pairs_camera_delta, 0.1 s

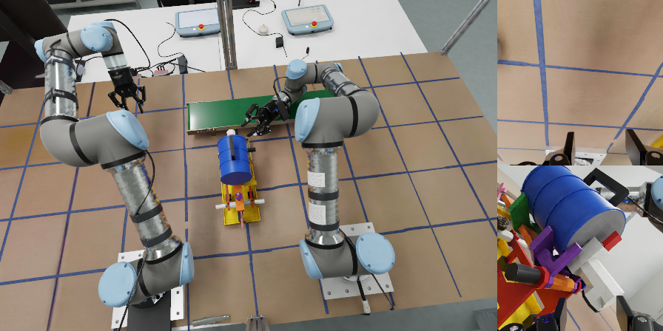R -8 -146 1026, -74 61 -29, -48 -77 -42, 48. L -465 -219 1026, 17 87 46, 96 -25 12, 49. Camera 1019, -2 -42 -91

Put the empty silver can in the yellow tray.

R: position x=+0 y=+0 z=+0 rotation rx=-0.1 ry=+0.0 rz=+0.0 grip=-1 | L: position x=-120 y=+37 z=+40 rotation rx=-4.1 ry=+0.5 rz=-3.3 grip=+1
